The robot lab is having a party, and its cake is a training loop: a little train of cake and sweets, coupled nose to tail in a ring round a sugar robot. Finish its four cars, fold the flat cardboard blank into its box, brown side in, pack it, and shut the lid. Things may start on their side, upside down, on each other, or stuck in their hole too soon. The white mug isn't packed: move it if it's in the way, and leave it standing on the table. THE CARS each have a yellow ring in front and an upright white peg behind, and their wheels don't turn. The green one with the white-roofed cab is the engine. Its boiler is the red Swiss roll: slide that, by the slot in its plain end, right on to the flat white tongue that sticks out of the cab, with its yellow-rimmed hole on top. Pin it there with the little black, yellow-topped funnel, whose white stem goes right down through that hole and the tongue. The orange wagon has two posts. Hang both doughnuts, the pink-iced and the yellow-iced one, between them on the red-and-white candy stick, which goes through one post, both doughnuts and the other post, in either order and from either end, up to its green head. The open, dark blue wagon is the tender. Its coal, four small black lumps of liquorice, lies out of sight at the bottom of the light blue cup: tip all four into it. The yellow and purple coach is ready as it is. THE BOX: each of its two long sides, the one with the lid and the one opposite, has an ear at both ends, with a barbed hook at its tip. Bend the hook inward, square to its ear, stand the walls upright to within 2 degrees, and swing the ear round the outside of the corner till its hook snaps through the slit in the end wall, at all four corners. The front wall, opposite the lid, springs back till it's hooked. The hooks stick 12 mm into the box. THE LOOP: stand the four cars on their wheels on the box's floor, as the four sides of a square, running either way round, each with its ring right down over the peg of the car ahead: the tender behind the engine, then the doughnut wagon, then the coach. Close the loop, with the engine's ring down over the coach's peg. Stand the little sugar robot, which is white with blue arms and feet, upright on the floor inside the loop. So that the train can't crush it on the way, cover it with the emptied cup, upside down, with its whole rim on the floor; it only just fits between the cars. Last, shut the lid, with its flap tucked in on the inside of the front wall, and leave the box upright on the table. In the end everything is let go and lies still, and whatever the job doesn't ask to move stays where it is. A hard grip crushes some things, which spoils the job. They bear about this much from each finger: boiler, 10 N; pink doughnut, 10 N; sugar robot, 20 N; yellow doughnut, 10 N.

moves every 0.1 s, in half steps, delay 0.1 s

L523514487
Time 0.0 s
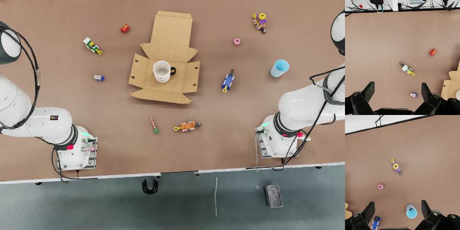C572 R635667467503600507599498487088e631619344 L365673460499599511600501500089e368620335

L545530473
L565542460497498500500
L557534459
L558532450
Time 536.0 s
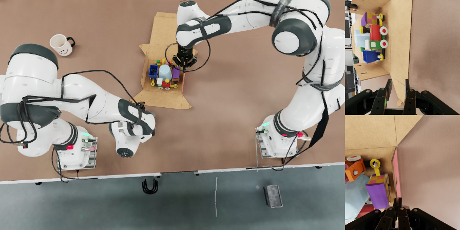C572 R512767395499593463599495484004e595638363 L456777351509560579493580440029e409625307

R504486515487496503496 L512480506
R502486516488494501496 L511482504
R504484515490494503496 L508484504
R503484513491496502496 L503492500
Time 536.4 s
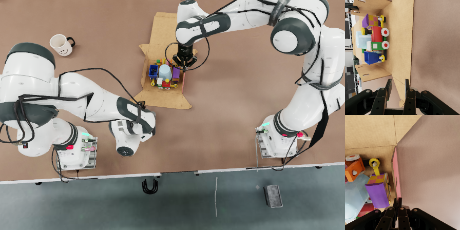C572 R512767396499592460599494484004e595639364 L457775351509561579493580440029e408624307

R503484513491496502496
R504484512493496501496 L499502496
R504484512494496502496 L499504496
R503486510494496502496 L500504497
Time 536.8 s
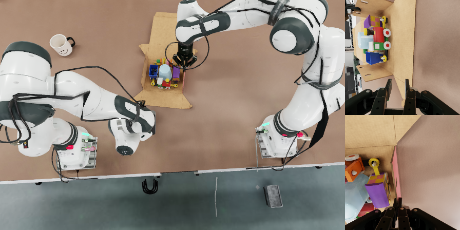C572 R512767397499591458599494485004e595640365 L457774352509561579492579440029e406623307

R501486504
R497488500
R498492497
R498496494
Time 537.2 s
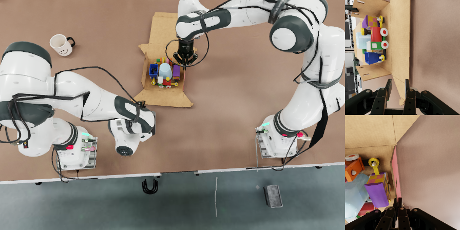C572 R513765398499590456599495487004e595640366 L457774351510561579492579440029e406623307

R498498494
R501500494
hold
hold
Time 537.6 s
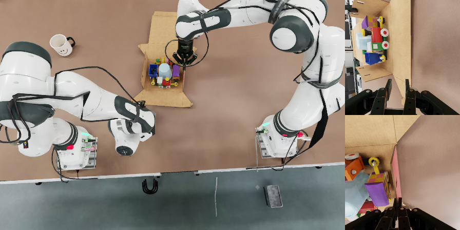C572 R512765398499590456599495487004e596640366 L457774351510561579492579440029e406623307

hold
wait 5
L504502499
L504500499
L506500501
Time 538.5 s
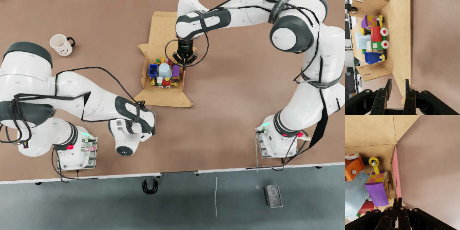C572 R512765398499590456599495487004e596640366 L457774351509561579492579440029e406623307

L506500501
hold
hold
hold
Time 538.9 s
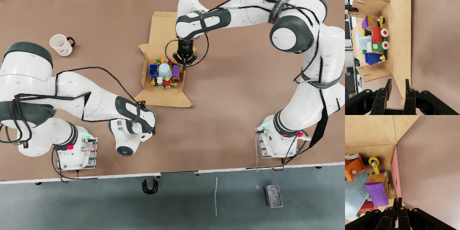C572 R512765398499590456599495487004e596640366 L457774351509561579493579440029e406624307

hold
hold
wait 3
L523500497500500497500
L546502494
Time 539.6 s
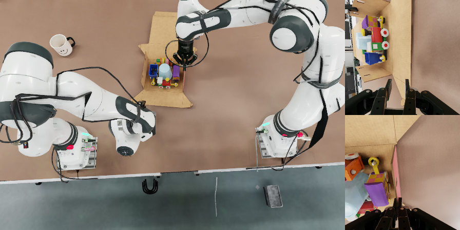C572 R513765397499590456599495487004e595640366 L458774351509561579493579440029e407624307

R500498503 L567504491501500494500
R500498503 L577508488501498494500
R498496504 L579510487502498493500
R498496504 L580512486
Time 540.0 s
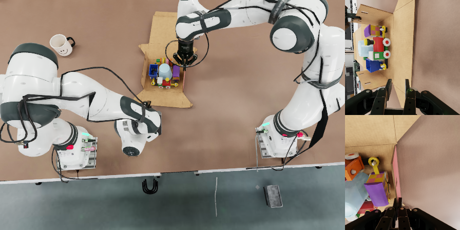C572 R513765397499590456599495487004e596640366 L465774351511560579496580440029e409625307

R498494504500500497496 L579512484504500495500
R498492504 L581510483504500495500
R495490504501500494496 L581508483504500495500
R495488504499500493496 L578508483504500495500
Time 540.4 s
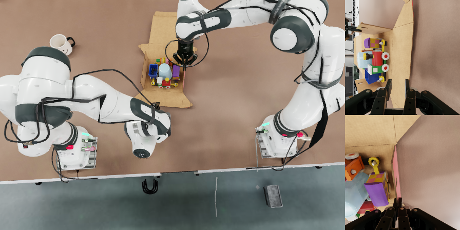C572 R512765397499590456599494486004e596640366 L478775349512559580500580440029e416629307

R496490505499500493496 L559506487
R496488508499498493496 L550506489
R497490510499498493496 L544506491502502499500
R497490510499496493496 L541504491
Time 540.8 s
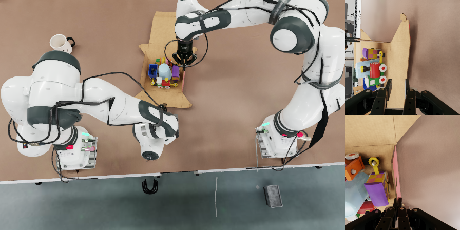C572 R512763396500590456599493485004e595640365 L487776348514559580503580441029e420633307

R499492511498496494496 L534502491502502499500
R497490512499496493496 L524506494
R497492512499496493496 L516510498
R497492512499496493496 L512512499
